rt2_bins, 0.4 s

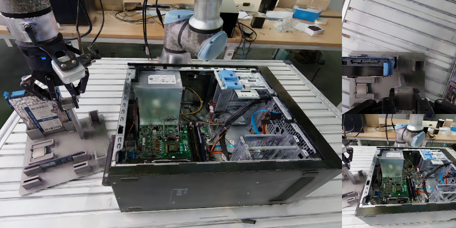R 406 -320 137, 0 0 -100, -32 95 0, 30. Camera 774 -112 468, -70 10 -71, 8 99 6

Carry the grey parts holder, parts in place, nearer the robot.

0 127 123 140 128 128 128 254
